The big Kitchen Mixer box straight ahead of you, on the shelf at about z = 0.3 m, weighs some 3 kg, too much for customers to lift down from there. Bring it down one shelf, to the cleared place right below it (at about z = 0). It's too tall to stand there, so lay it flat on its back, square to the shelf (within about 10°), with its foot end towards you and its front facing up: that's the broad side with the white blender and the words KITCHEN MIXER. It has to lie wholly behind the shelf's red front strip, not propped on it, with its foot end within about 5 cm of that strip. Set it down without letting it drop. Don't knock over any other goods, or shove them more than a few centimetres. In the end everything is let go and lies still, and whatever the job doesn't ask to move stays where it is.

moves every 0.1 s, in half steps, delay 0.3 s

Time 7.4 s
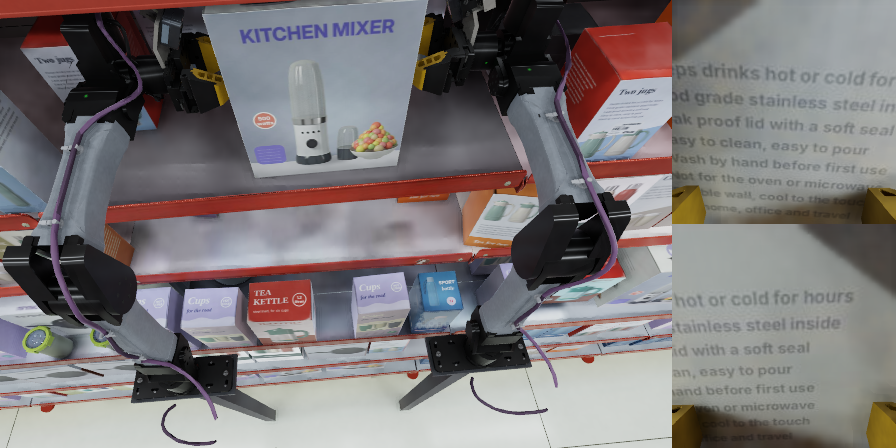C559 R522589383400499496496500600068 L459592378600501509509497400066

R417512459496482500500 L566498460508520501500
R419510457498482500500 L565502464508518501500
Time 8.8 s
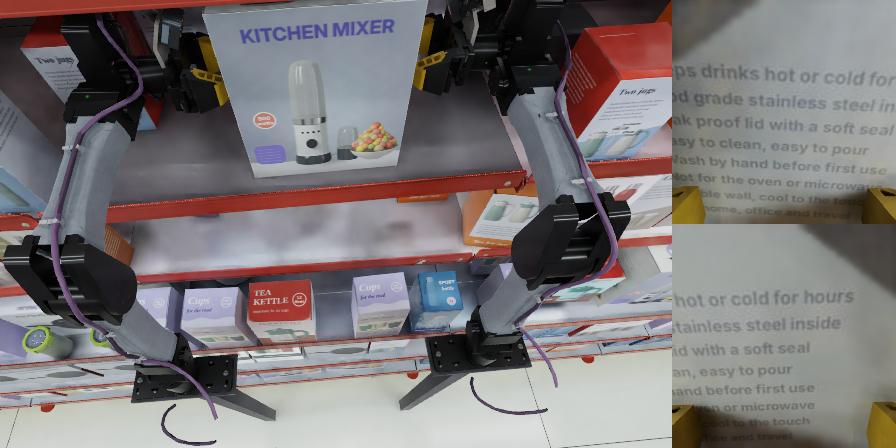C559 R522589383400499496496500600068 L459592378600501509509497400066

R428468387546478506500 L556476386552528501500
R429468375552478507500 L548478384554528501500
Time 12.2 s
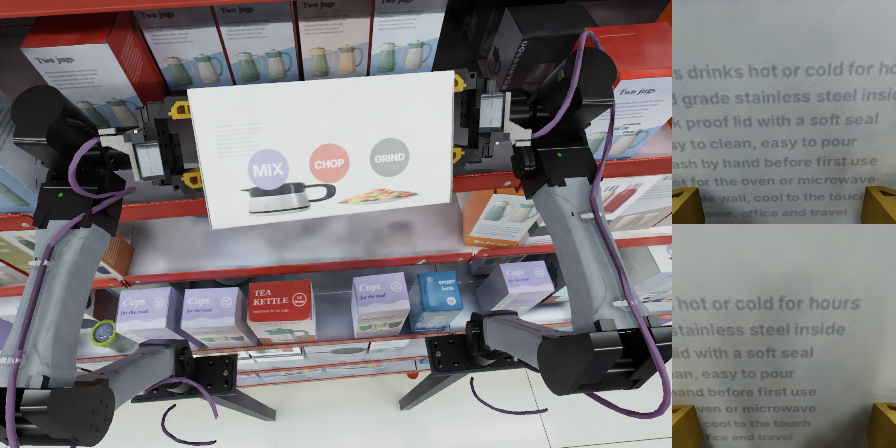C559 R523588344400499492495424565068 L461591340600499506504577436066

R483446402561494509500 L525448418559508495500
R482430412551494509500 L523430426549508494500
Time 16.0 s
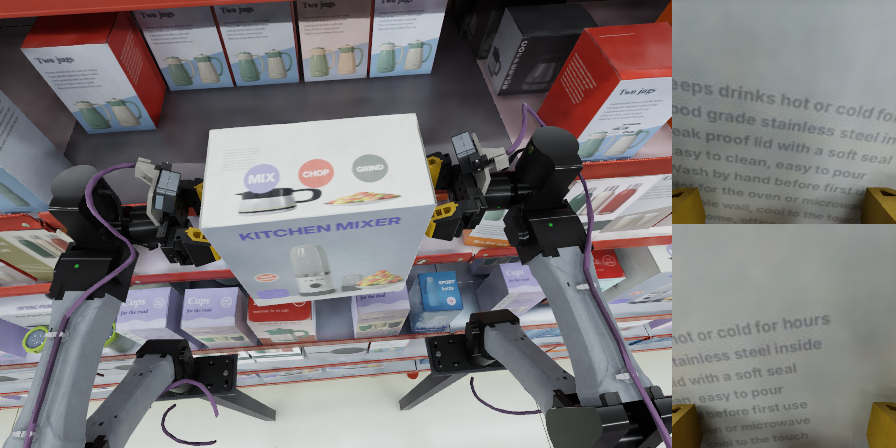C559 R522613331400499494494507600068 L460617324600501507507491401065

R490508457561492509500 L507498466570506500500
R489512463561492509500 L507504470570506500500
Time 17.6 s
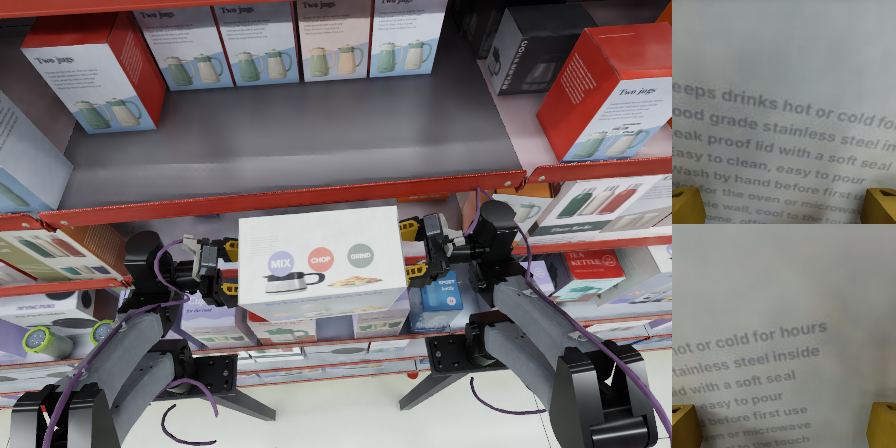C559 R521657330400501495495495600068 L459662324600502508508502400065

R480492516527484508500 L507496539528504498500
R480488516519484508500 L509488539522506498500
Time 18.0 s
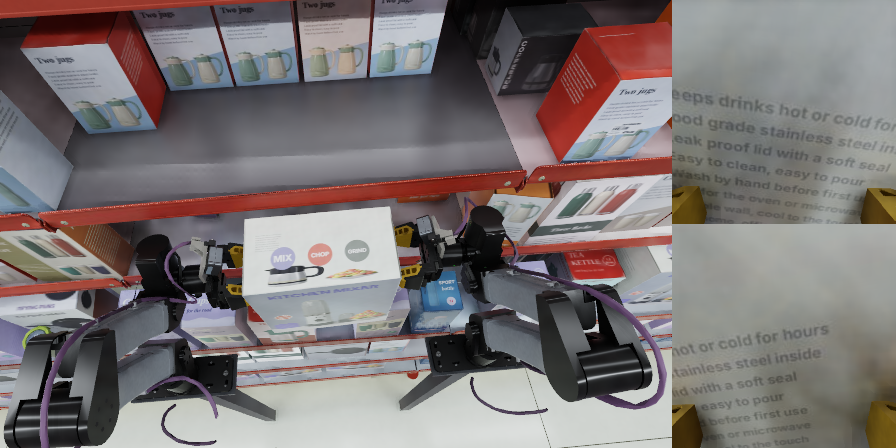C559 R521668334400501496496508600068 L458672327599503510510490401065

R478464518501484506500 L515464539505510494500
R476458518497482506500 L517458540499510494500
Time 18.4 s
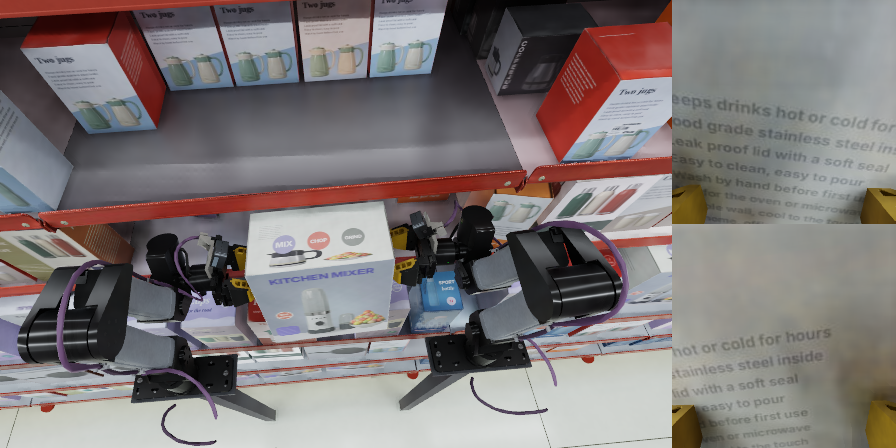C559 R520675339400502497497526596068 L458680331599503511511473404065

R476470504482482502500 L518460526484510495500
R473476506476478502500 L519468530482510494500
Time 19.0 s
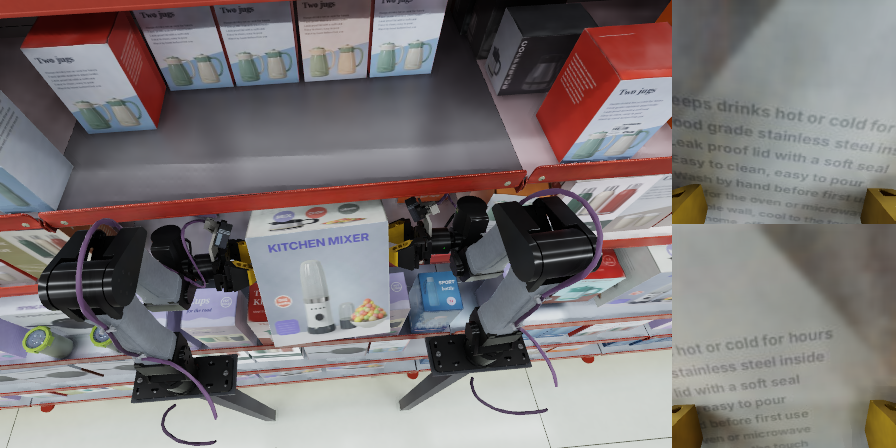C559 R520678348400502498500554584068 L457682338599503510510444418065

R461484513480474500500 L528480543488514499500
R461490505472474500500 L531484533482512498500
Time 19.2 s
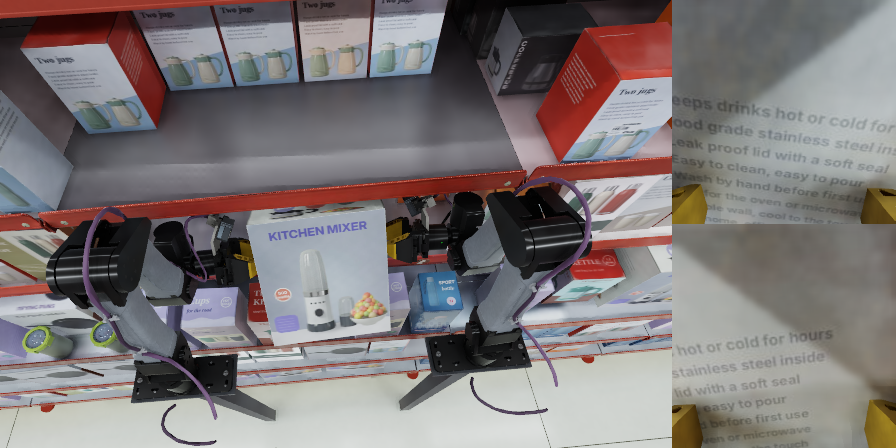C559 R520680352400503499500562579067 L457684342599503510510436424065

R462496499466478497500 L532490529476510500500
R462506499462484495500 L530496527470506503500
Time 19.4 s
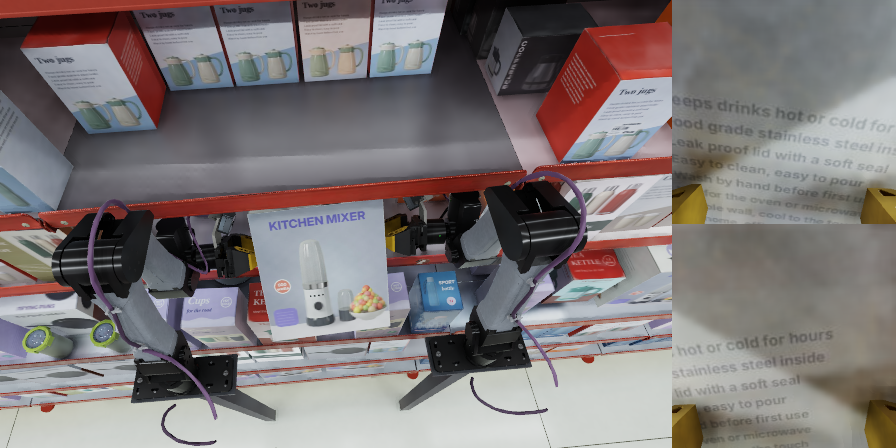C559 R519681355400503497500568573067 L457684345600502509508430429065

R462514501459488492500 L530502529465502505500
R466514501455494490500 L526502524461500505500
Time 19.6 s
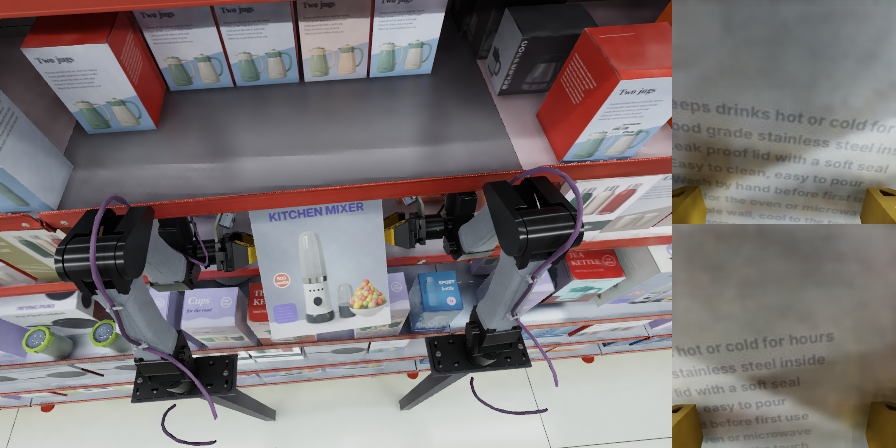C559 R519682357400502495499575566067 L456685347600501507505424436065

R470514501455500488500 L524500518459498506500
R472518496453504486500 L523504512457494508500
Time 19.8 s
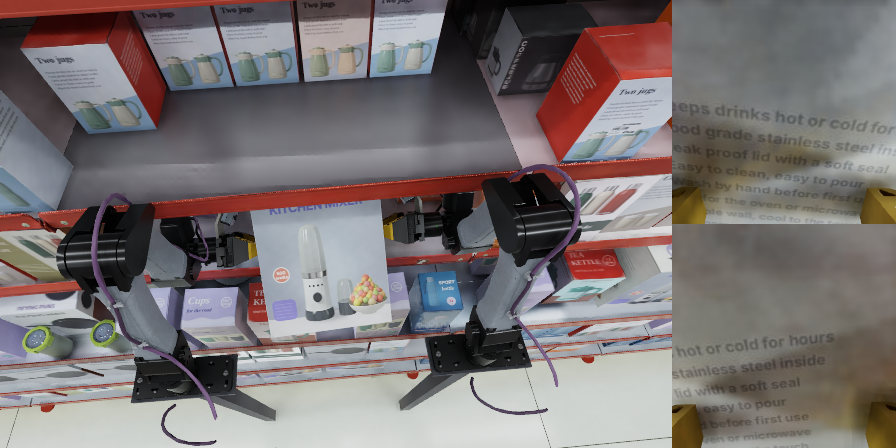C559 R519683359400503495499582558067 L456686349600501506504417444065

R475520492451504486500 L521508508455492508500
R471516489449502487500 L526504506453492508500
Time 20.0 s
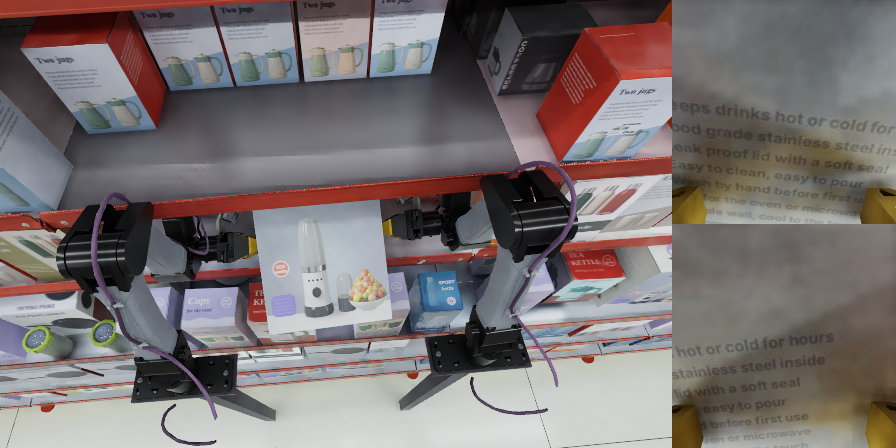C559 R519685361400504495501588548067 L456687350600501507504411454065

R467512485447500489500 L530502507453492508500
R467512487449500489500 L529504509453492508500
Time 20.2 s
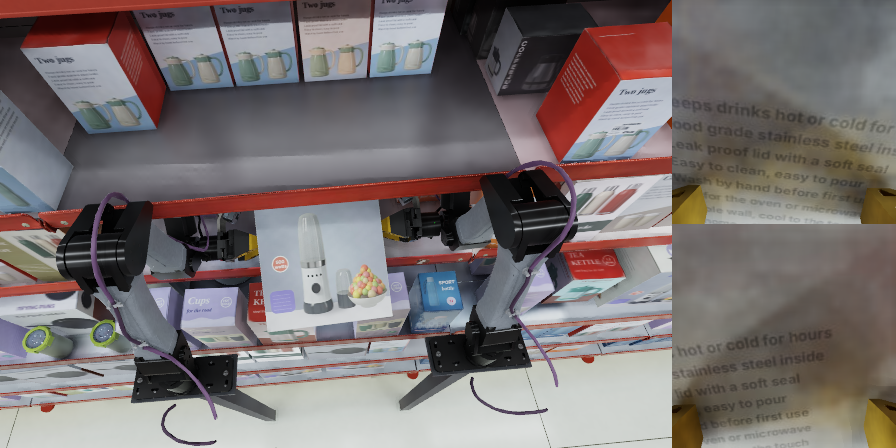C559 R519687362400507499506593537067 L456688351600502509505406465065

R465510487449500491500 L531504509453492506500
R466504479464494497500 L532500505469496505500
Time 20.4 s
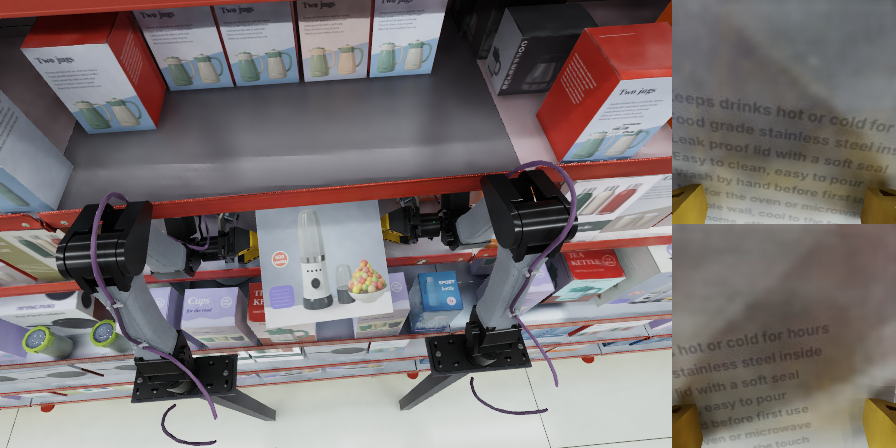C559 R519688363400509501509595529067 L456689352599504510506404474065

R464498477474490500500 L532496503480500504500
R464494475484486503500 L532494501490502505500
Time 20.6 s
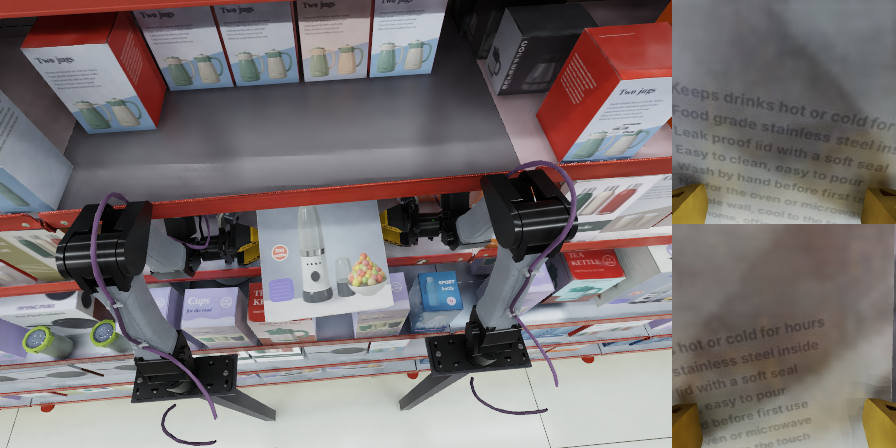C559 R519690365401513506514598512067 L455690353599507514508401490065

R466490477490486505500 L530492501494504503500
R466488477492484505500 L530490501496504504500
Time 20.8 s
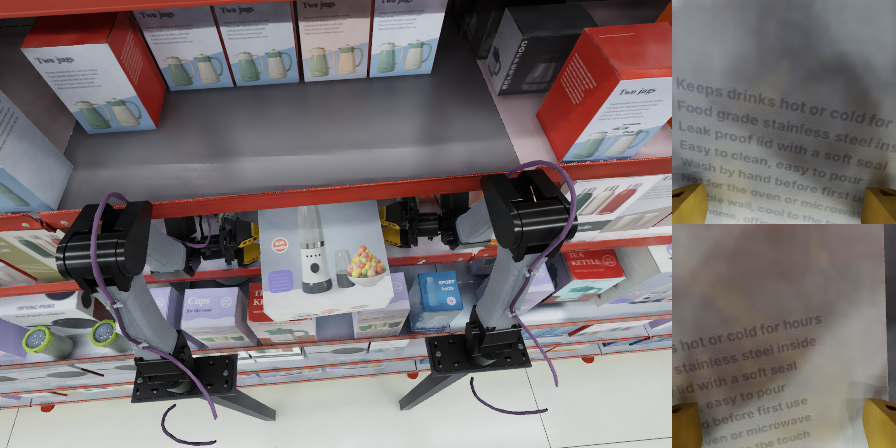C559 R520692366402517510517599501067 L455691355598510518510400502065

R466484475495482508500 L530488497498506502500
R465478469503478510500 L531484489502510498500
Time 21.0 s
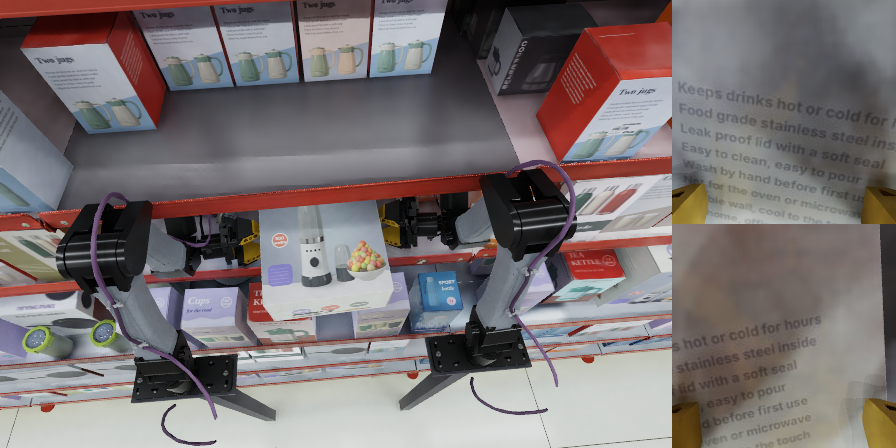C559 R520694368403519512519598494067 L455692357597512521511401507065

R463472463507474513500 L534478483506514497500
R463468459511472515500 L534476477508518495500
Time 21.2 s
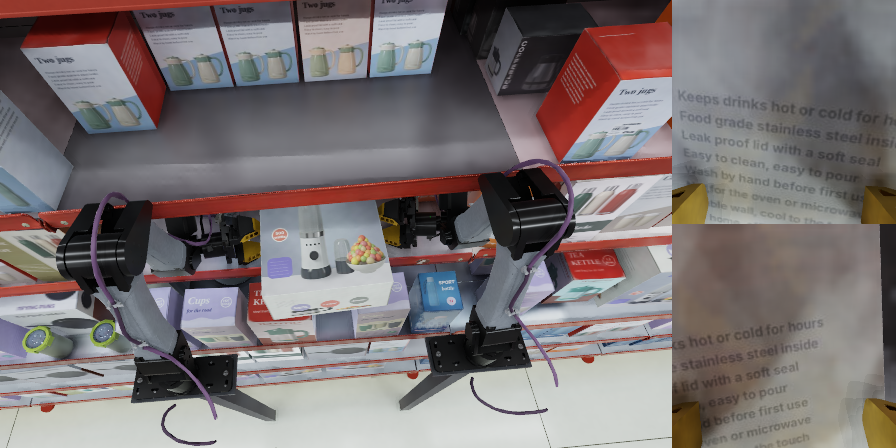C559 R520695369404522515520597488067 L454693358596515524513401511065

R465468459511472515500 L534474477510518495500
R465468459511472515500 L534474477510518495500
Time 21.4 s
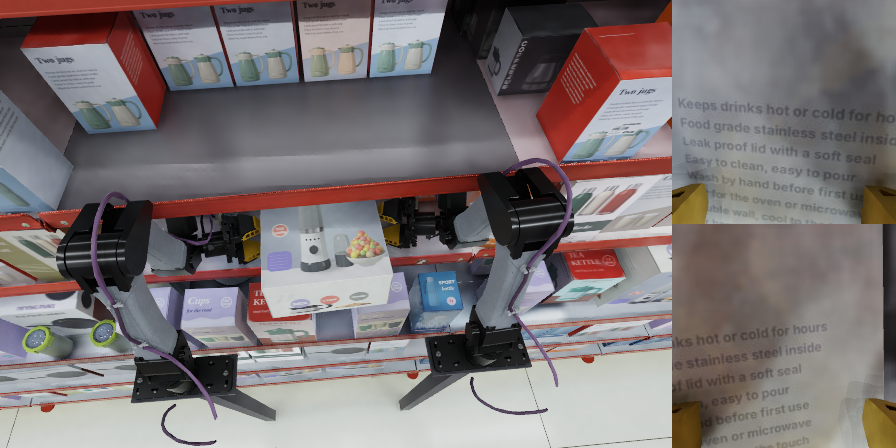C559 R520696370404524517521597485067 L454694359595517526514402514065

R465468459513472515500 L534474477510518495500
R465468459513472515500 L534474477510518495500
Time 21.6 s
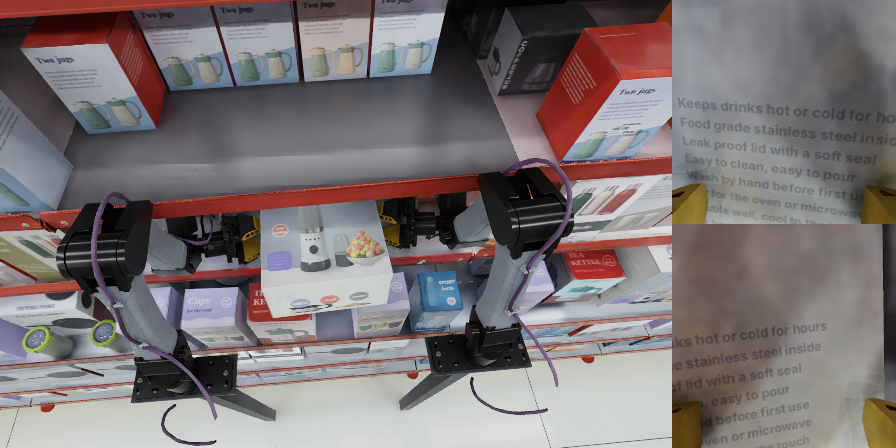C559 R520696370404524516521597485067 L454694360595517526514402514065

R465466459513472515500 L534474477510518495500
R465466459513472513500 L534474477510518495500
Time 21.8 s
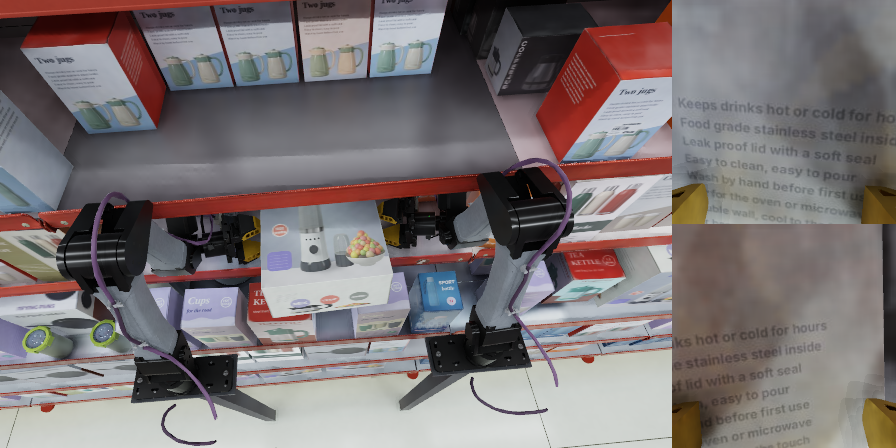C559 R520696370404524516521596484067 L454694360595517526514402514065

R465468459513472513500 L534474477510518495500
R487466465513486507500 L516474479508504501500
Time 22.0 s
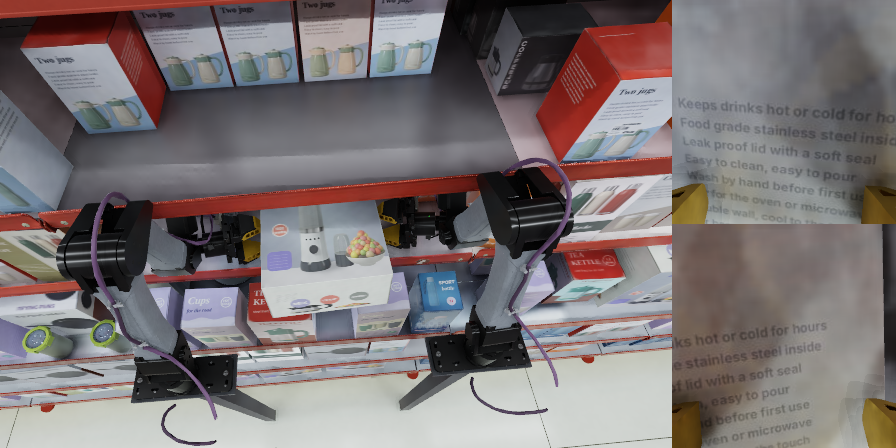C559 R520696370404523516521596484067 L454694360595517526514402514065

R508466473512500501500 L495474484507490507500
R523460468510508497500 L482466476505482510500
R535456463509514493500 L472460471505476512500
R537454447505514490488 L470454455503478512489
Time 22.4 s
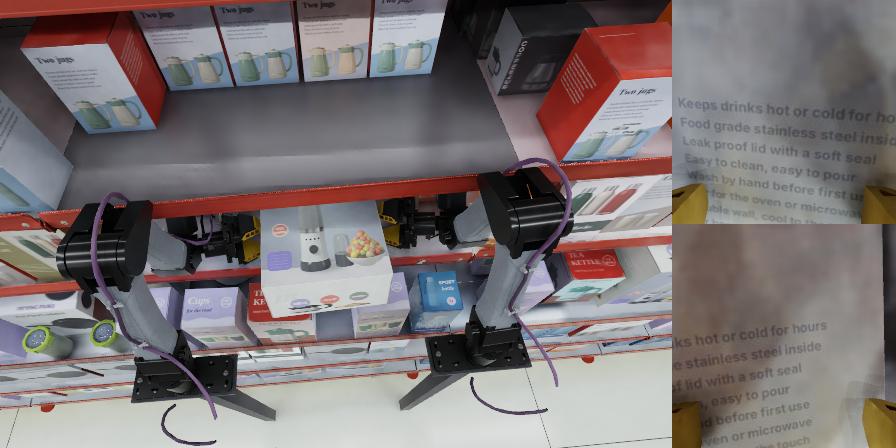C559 R520696370404523516521596484067 L454694360595517526514402514065

R542472435497516486488 L469462443499478514489
R543490421489516483481 L470476425495478516483
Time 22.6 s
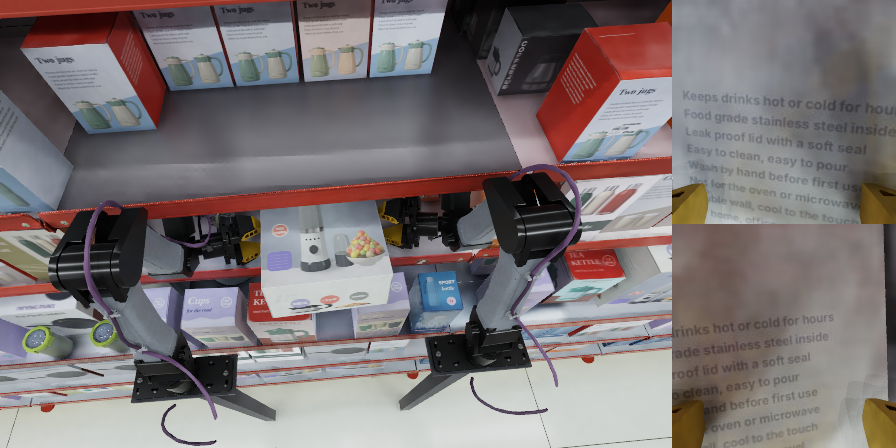C559 R522693369405525521522597486067 L453692358593521531517403514065

R540502409486516481488 L476488412491482515488
R531518422483512484493 L485506424487486511494
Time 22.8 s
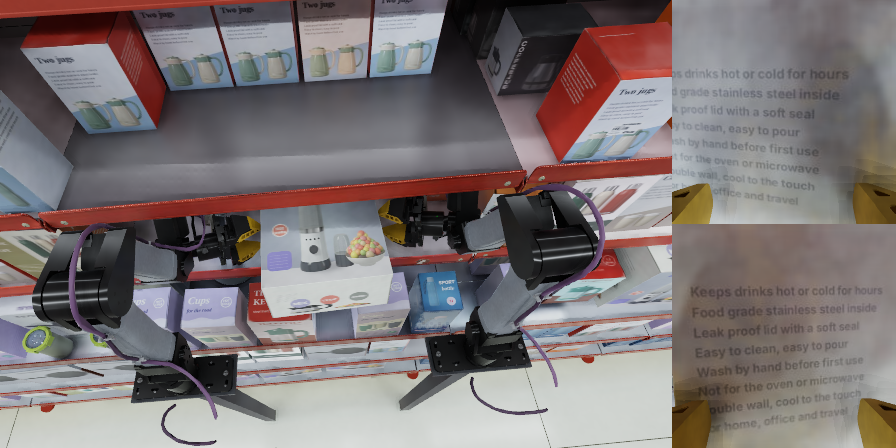C559 R523686366406524524523597491060 L452686356591522536519403512058

R529526422481512482488 L487518425481488510488
R531534422478514480488 L489528421477486512489
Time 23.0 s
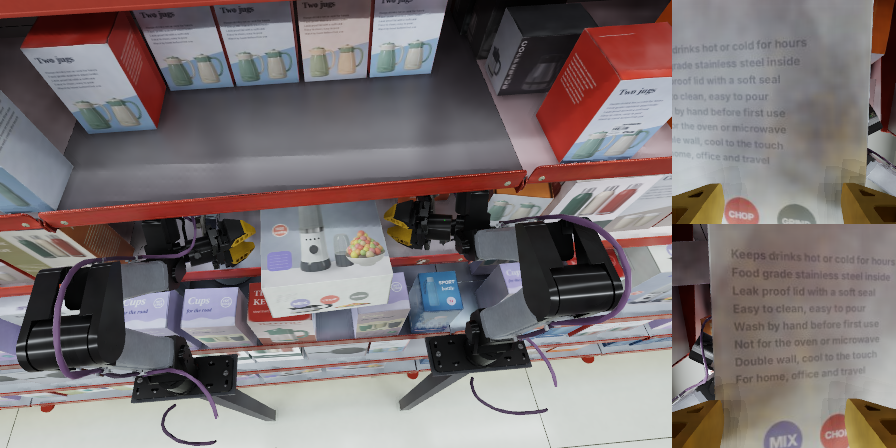C559 R525683362407525527524597492051 L450682353589524540521403511050

R526528412476514476483 L496524413475486516483
R518522409474512474488 L504520414472488518489
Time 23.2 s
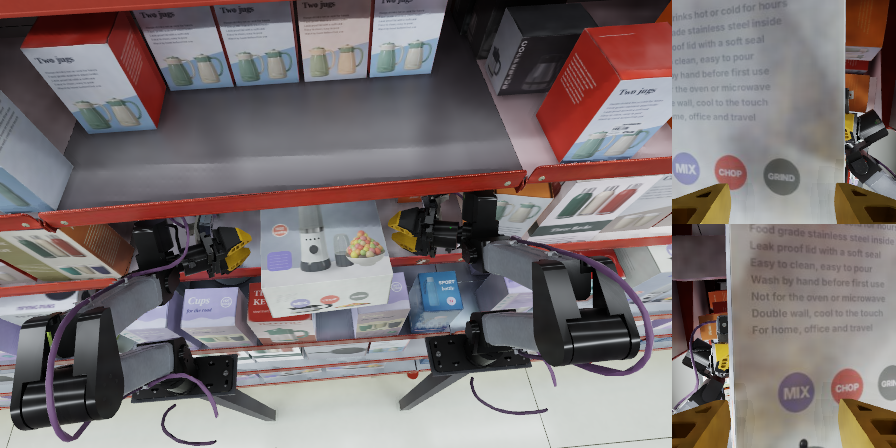C559 R527680356409529529527596491042 L449679346587527543524404511041

R507532400468506471482 L514524411466494521483
R497538393463502469488 L520526407460498523488
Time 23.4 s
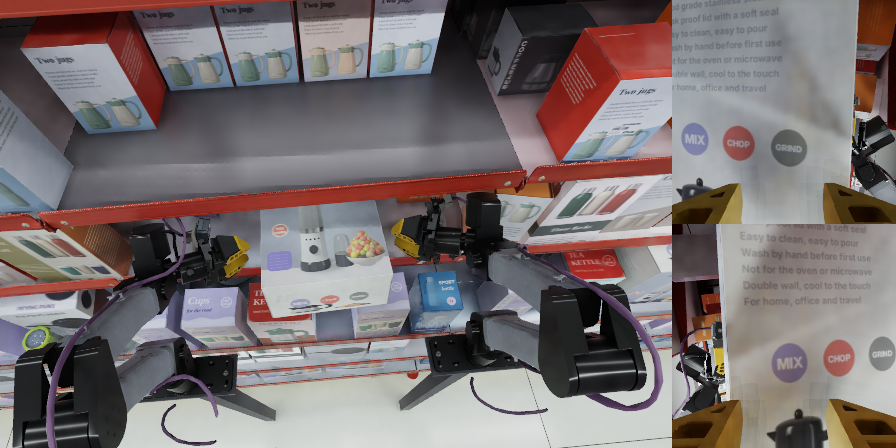C559 R529679351411532531530595489031 L449678341585530544526405515031

R500534408462502471494 L515520423464498521493
R508528412467504467488 L507512426470498523488
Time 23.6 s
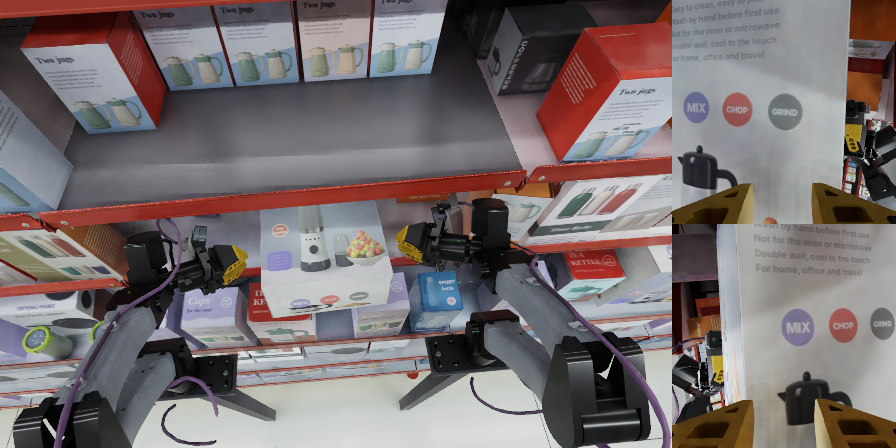C559 R529677346413536533534593488020 L449677335582535545530406518020

R516524415473504465488 L501514424473498528489
R517526419477504466500 L498512428477498528500
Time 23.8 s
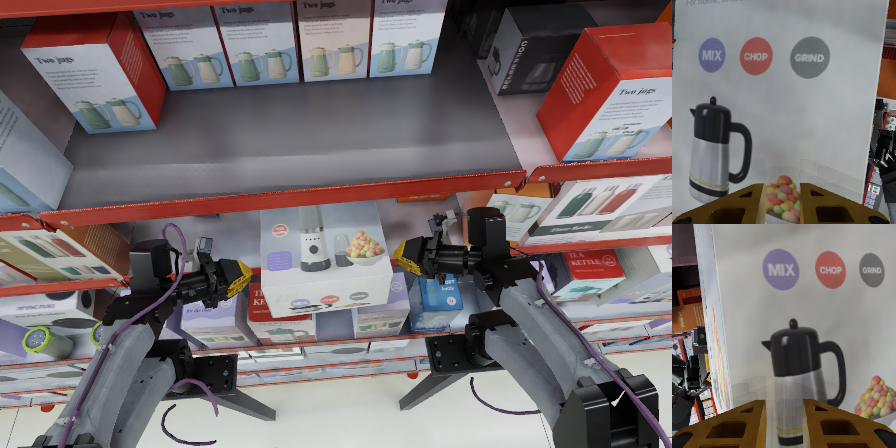C559 R528678337414543529540590484012 L452678327582542540535409523011

R524534428481506464500 L492518435481498532500
R530540436483510460500 L483528442483494537500
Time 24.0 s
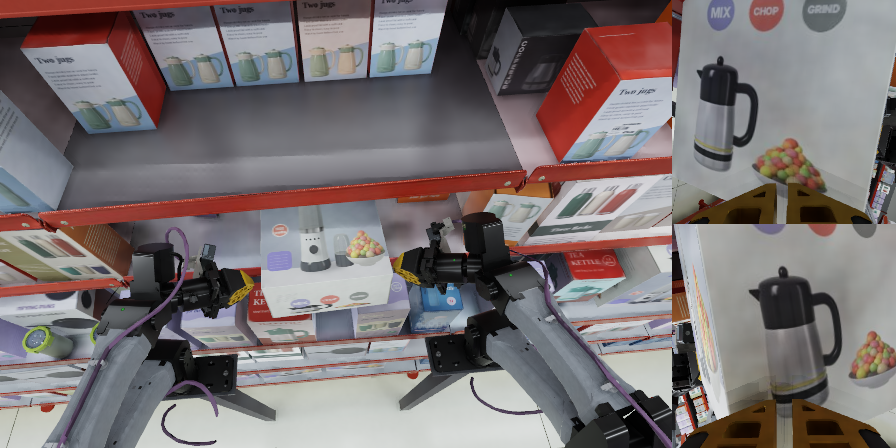C559 R527677331417549525546587481001 L454678322580549535541413528000

R522548456491514461500 L489540461493490539500
R512548477501520462500 L494546481500484540500
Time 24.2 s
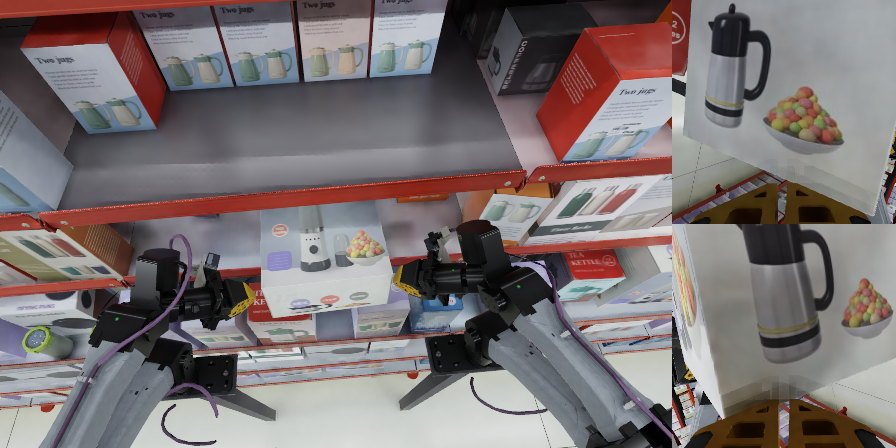C559 R526677325418554521550584480000 L455678317579554531546416529000

R490542499510530475500 L514538505512474527500
R473534514517538487500 L532528529521460512500
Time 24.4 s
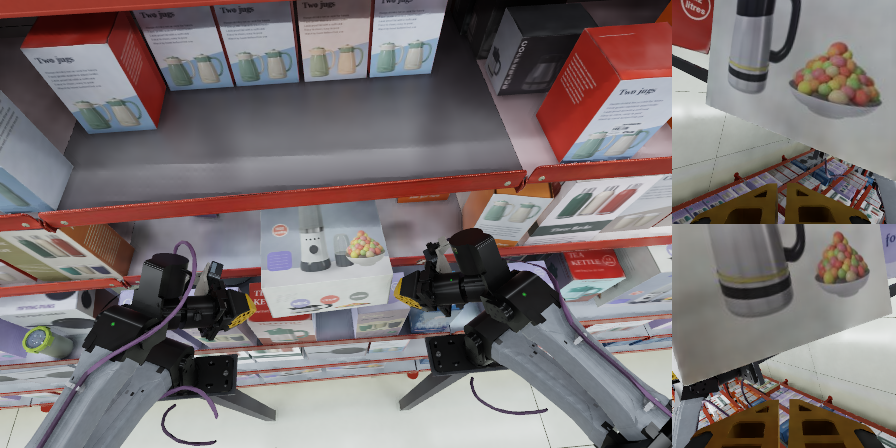C559 R526680317423562516559578478000 L456680309574564523556423531000

R455520528520542504500 L550506543525454490500
R447510537519544514500 L564488554525450472500
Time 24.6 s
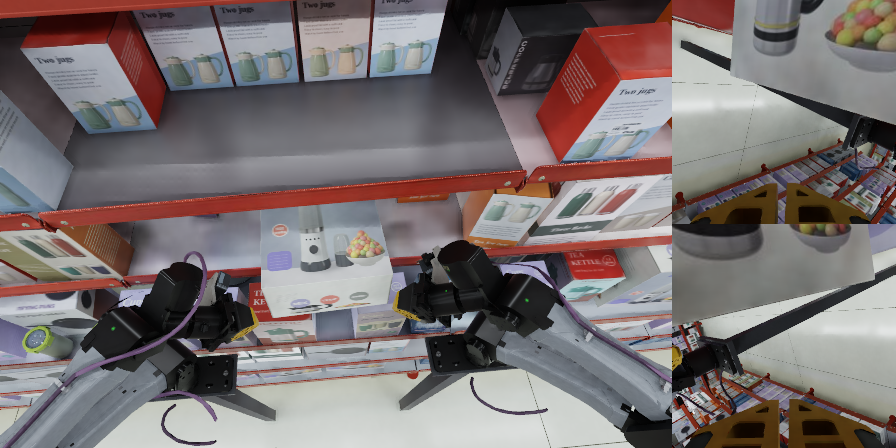C559 R525682312428568512566573480000 L457683304568572518566431528000

R446500545514540519500 L562476566521452466500
R447492550512532521500 L560472568517460465500
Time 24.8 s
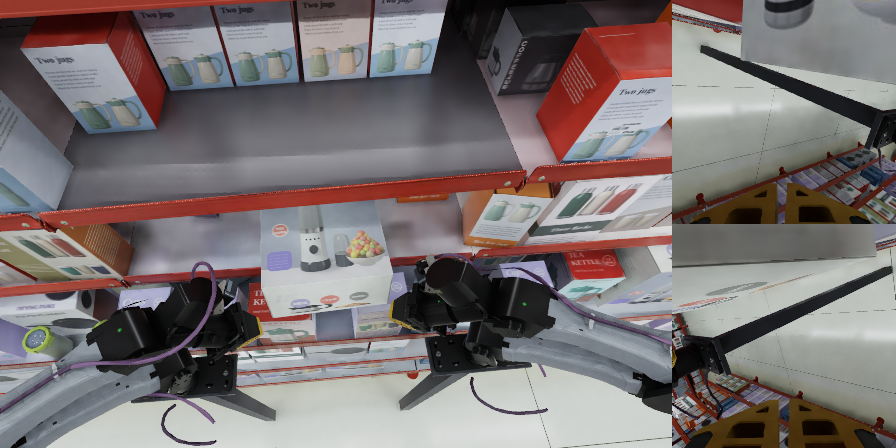C559 R522684309431571514569570482000 L460686300563575519571434525000

R455502554511524515500 L552484571512468475500
R459514557509516507500 L546496568510478483500
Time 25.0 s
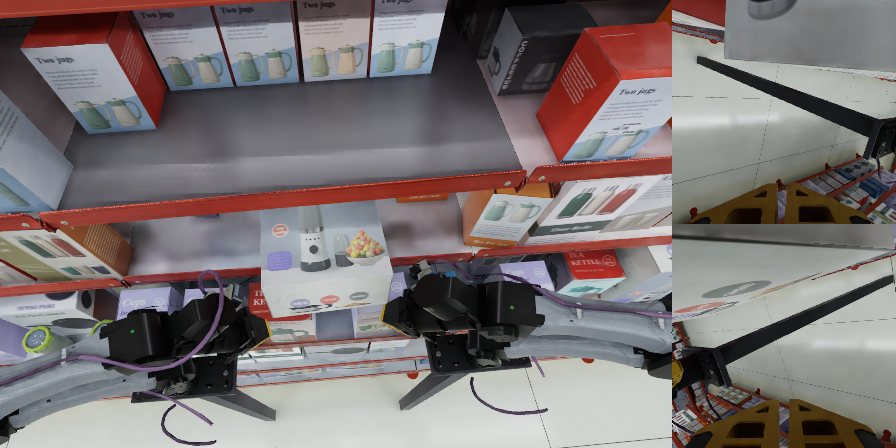C559 R518685309431570520567571479000 L464687301563573525568432526000

R475510578515520507500 L528492587518476483500
R486500593525522510500 L517482598526476482500
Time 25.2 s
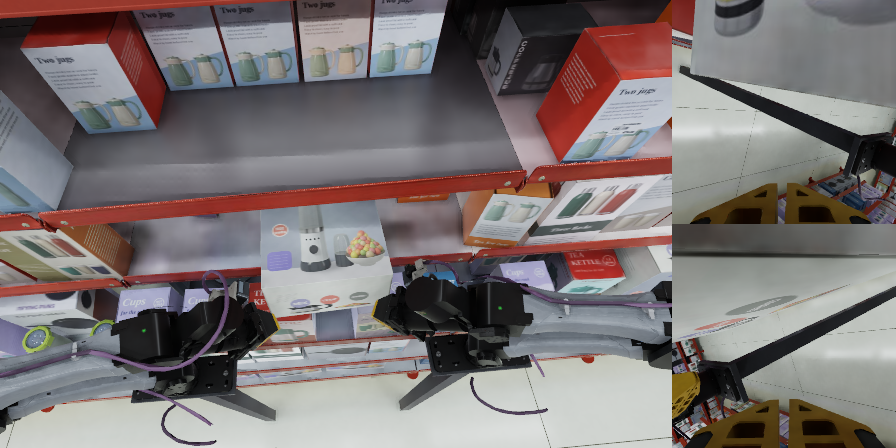C559 R514685311430567525563574476000 L468686304564570531564429529000

R492488594531520513500 L511470599534478479500
R494478592535522513500 L505458605542472480500
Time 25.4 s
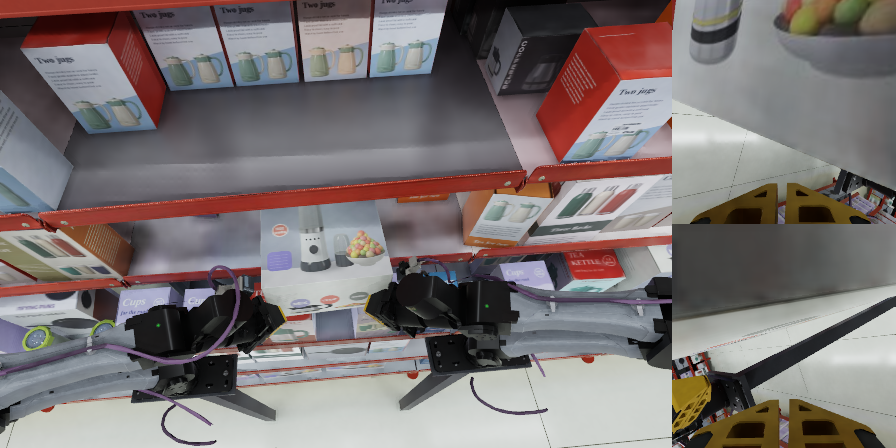C559 R511686315432567529562574473000 L470687309562570535562429533000

R498464610541532516500 L497446620550462478500
R502464597539532515500 L495446604546464480500
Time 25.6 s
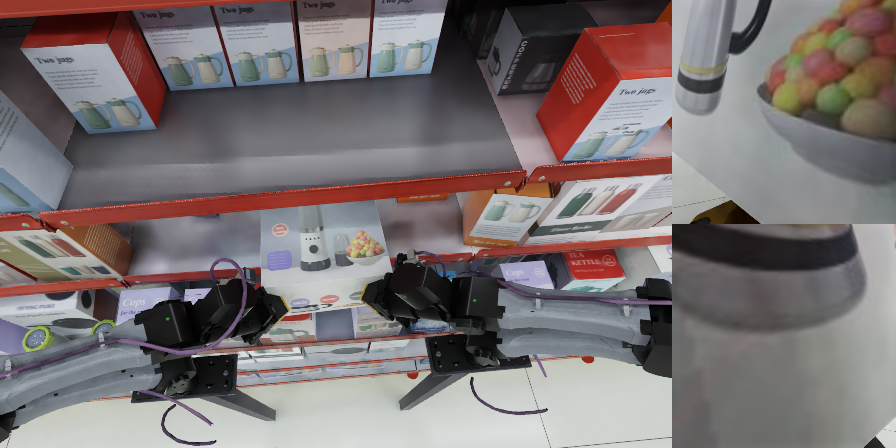C559 R510687321433566534560575472000 L471688314561569538560428534000

R506462597539532515500 L493446602546466480500
R508464597539532515500 L491446602546466480500
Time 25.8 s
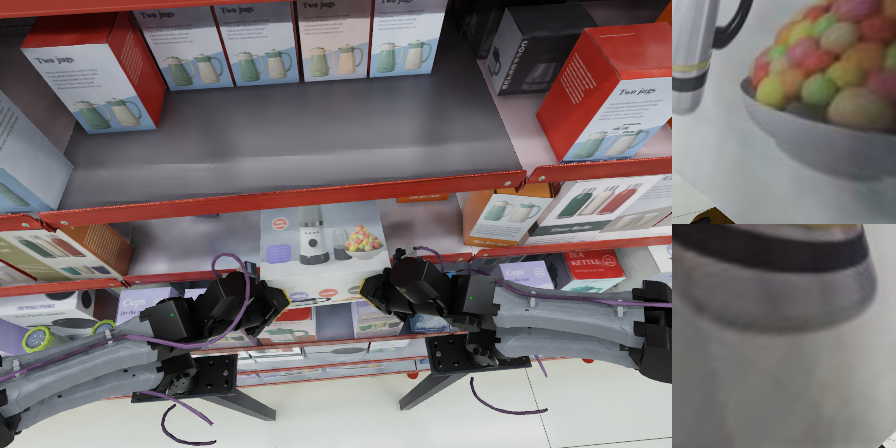C559 R509687325432564537558577474000 L471688319561567543559426533000

R509468603539534513500 L491446608546464480500
R509464607541536514500 L488446609546464480500
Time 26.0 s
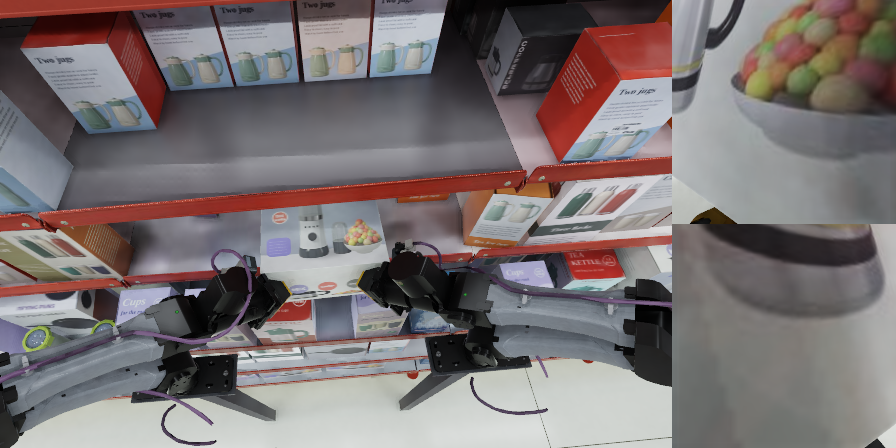C559 R508687329433561542557579475000 L471688323559565548557424532000

R511462607543536514500 L486442609548464480500
R513460608543538516500 L482440609550462480500
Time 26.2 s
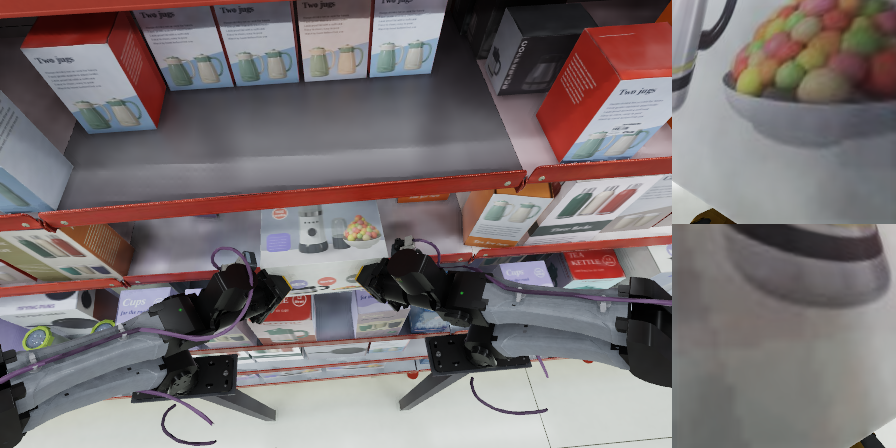C559 R508686332434559546555580476000 L471688327558562552556423530000

R517462608543538514500 L483438607550462480500
R519458606541538514500 L481436605550462480500
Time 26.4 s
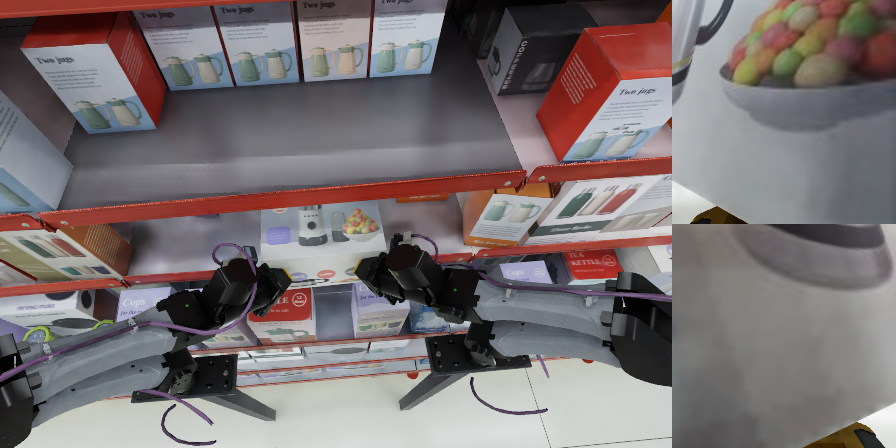C559 R507687336434557549554581477000 L471688330557561556555422530000

R522456588537534513500 L478434588544468482500
R523454578535532513500 L479432576542470482500
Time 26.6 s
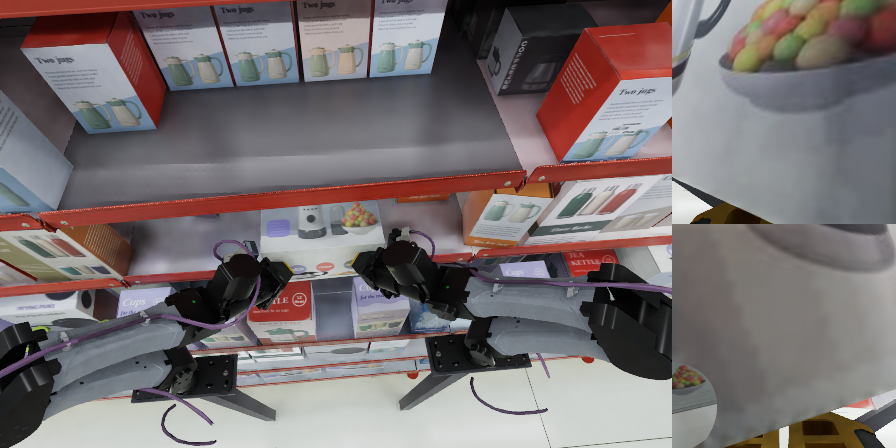C559 R506687341436554555552583479000 L471689336554558561553420528000

R524454572533530513500 L478432570540472481500
R524454570531530513500 L480432570540472481500
